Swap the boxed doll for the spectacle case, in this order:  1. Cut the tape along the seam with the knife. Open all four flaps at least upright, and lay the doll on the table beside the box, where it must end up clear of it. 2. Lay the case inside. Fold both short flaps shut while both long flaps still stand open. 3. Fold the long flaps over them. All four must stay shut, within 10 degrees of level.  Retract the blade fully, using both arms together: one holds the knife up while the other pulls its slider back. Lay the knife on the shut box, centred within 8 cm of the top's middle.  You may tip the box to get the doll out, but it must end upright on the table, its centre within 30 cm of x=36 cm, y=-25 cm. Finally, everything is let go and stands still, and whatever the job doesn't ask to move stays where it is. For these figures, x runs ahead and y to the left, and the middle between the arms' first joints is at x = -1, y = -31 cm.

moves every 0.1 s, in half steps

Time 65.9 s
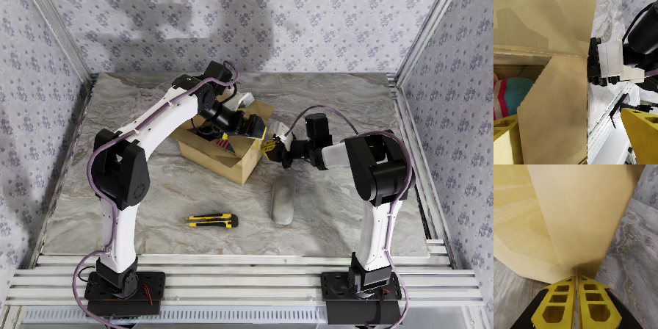C559 R506715390411539524527502596000 L498688382565576498570440462092

L515430479
L518436471
L524450464494502502500
L526458464492502503500
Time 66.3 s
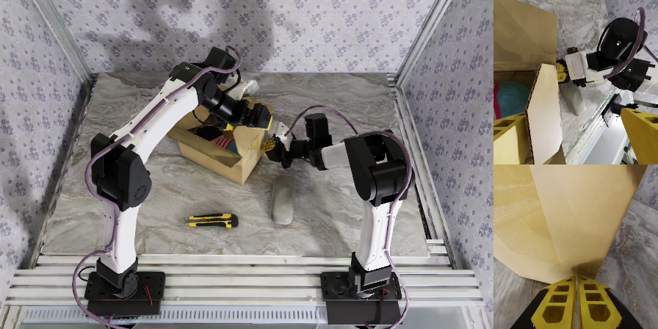C559 R506715390411539524527502596000 L502676380566575499568439459092

L532474464490500505500
L536486463490500505500
L545510463490500505500
L551528462488500505500
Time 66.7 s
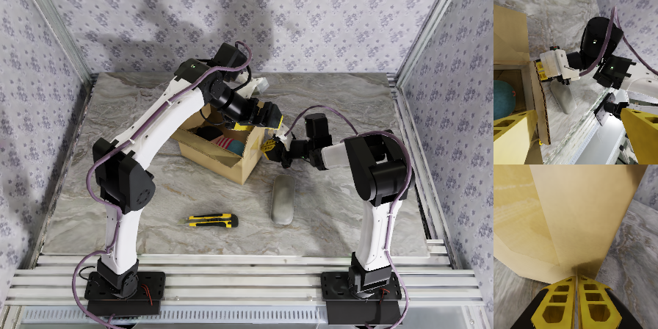C559 R506715390411539524527502596000 L508671375566575499568439459092

L552544466490498505500
L552556472492498505500
R533492490 L543572481494498504500
R569486479 L537572489
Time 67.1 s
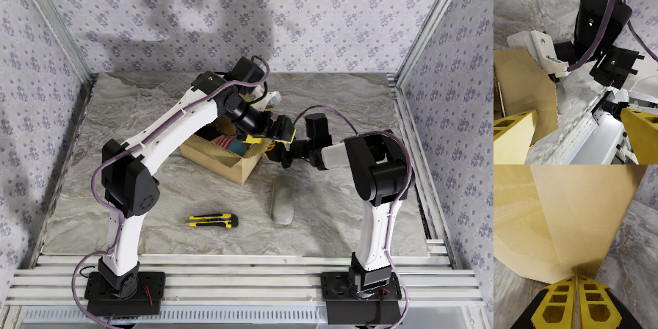C559 R507715390411539524527502596000 L515677369564576495569439461092

R600478467 L514516505
R617464458 L495458512
R605430448502496504500 L464434529513498513500
R586416436500492504500 L437448539520498529500
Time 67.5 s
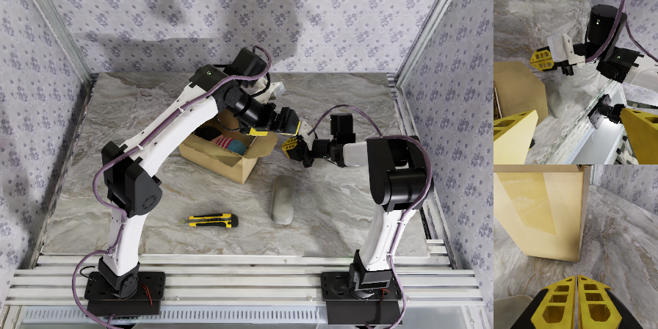C559 R523710389412539528530500595000 L516666372567575502568441457092

R547396427496490504500 L401510547526498556500
R519380426494490504500 L380564555528496578500
R497364432492492505514 L370588557530496590500
R490354443494496504506 L366586560535496594500
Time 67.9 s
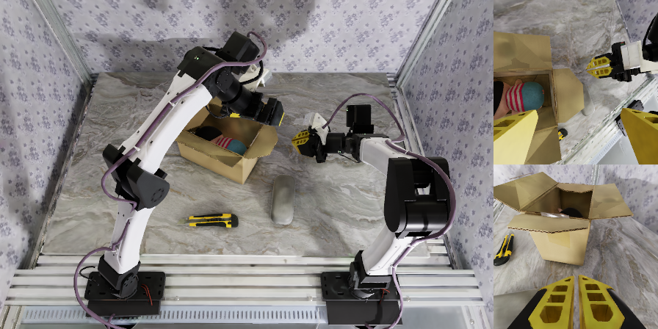C559 R527692383412538527528497596006 L501665380544588519582470451092

R463376453492504503509 L362570564537498596500
R435404456488512503500 L363558572539498595500
R412442472482524499520 L361554572537498598500
R409462494486536497515 L359554574535496600500
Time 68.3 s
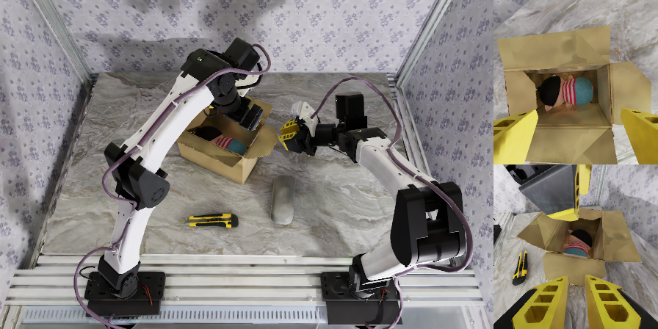C559 R514678377412539526528499596022 L484672388505593537586515450092

R413474514490544497522 L361540574537496600500
R417476524494550496514 L365518580543498595500
R458478527498542498508 L402494563537500568500
R494478530502534500500 L437472545529500540500
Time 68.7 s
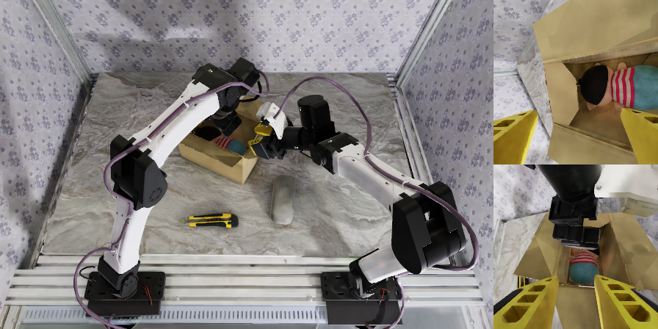C559 R498677375417544534540503592040 L468681397470583548571553453092

R518476531504526502500 L466460528523500520500
R520476527506520504500 L477468514515500513500
R517476519506514504500 L480476507511500509500
R515476515508510503500 L482484505507500508500
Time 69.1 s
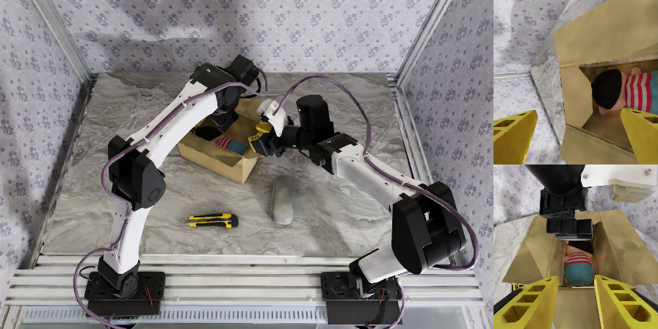C559 R499677378420544540546503589040 L466677399466578553568559457092

R513478511506506502500 L484490503504498506500
R513480507506504502500 L488494501
R508482503506502502500 L492502501
R504482500 L496504500
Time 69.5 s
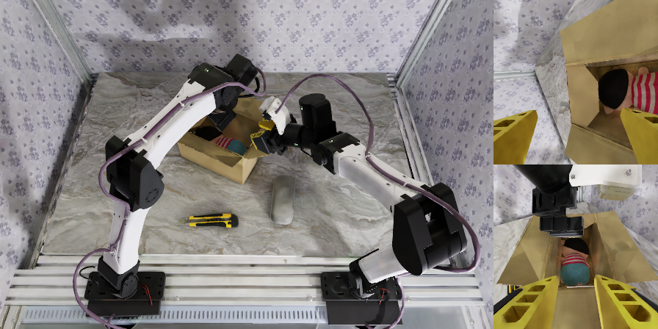C559 R501676379421543543548502587040 L465676400464576555567562458092

R500488498
hold
hold
hold
R493518511500496500500 L490524507
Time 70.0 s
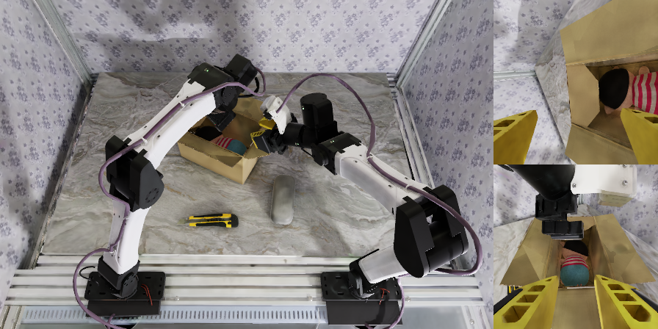C559 R501674379420542544548501587040 L464677400464576554567562459092

R485534521500494500500 L477548514500496500500
R482552525500492500500 L469566518500494500500
R478570526496490498500 L470566526502494498500
R483574513496490498500 L476556530506498496500
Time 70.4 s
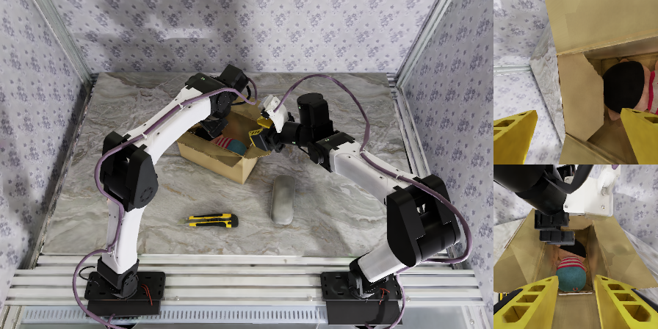C559 R499679383420541544548501588040 L458688401460576550567562459092

R488572503498492500500 L480546529508500493500
R495568492498492500500 L476526532507502491500
R503578486494492498500 L474510536507504491500
R507580483492492497500 L486498527505504492500
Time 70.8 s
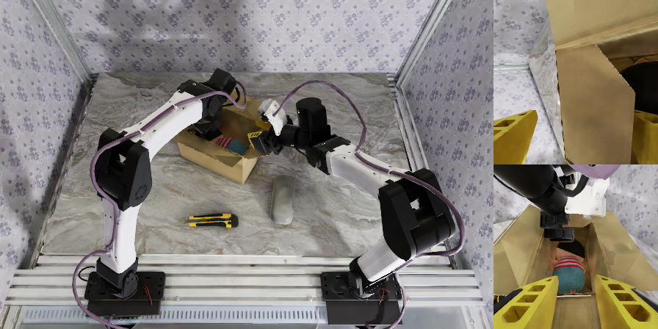C559 R499682384419539545548499588040 L451693405459575551568563462092

R509582483492494497500 L501498516504506494500
R503570484492492497500 L511480507502506494500
R499562484490492497500 L510462505500506494500
R497552484490492497500 L508444505500506494500
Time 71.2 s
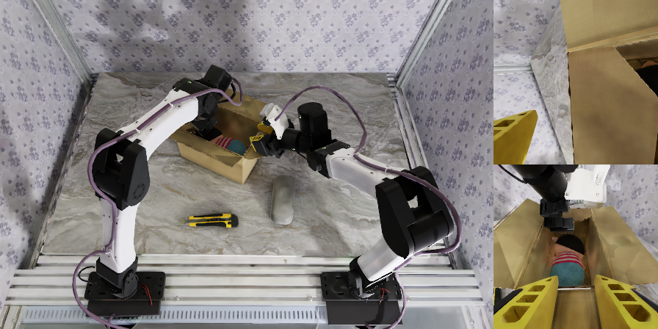C559 R500685384419538545548499588040 L450691407460575552568563462092

R499552484490492495500 L504430506500504494500
R499552484490492495500 L494434504498504496500
R499554484490494495500 L486444501494504496500
R499550484490494495500 L478456502492504499500
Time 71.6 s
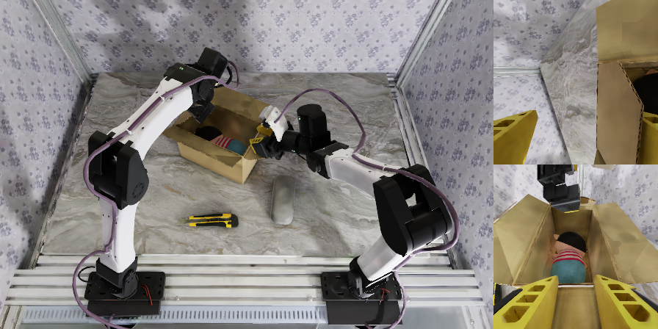C559 R500688384419539543546499589040 L448679409461574556569563464092

R499534488492496497500 L476462504490504499500
R501528490492498497500 L471474510490504499500
R501528488490498495500 L467484514490504499500
R503528490490500495500 L461510521488504501500
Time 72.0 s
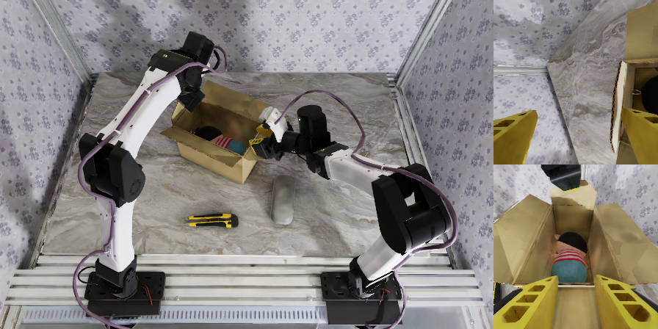C559 R500688383418538543546499589040 L442671412461573556570563466092

R503528490490500495500 L458526525488506501500
R503528490490500495500 L462544527488506499500
R503528490490500495500 L468556530492508499500
R503526490490500495500 L478572530494508496500
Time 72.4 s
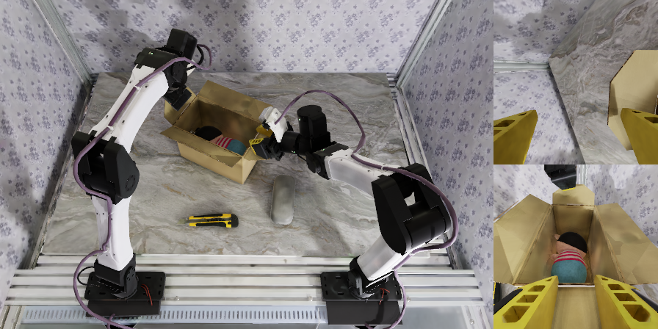C559 R500688383418538543545499589040 L432675414459575552569563464092

R503526490492500495500 L488574529496508494500
R501526490492500495500 L511510519501508492500
R503526490492500495500 L531450512505508492500
R503526492490500495500 L548424499509514481500
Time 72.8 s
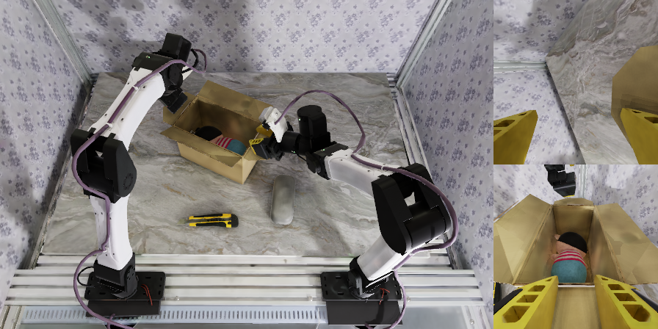C559 R500688383418538543545499589040 L430676416460575553569563464092

R505526492490500495500 L553426482506520472500
R503526492492500495500 L557478458499532458491
R501524490492500495500 L560496448500540444491
R503524492492500495500 L562504447507546433489
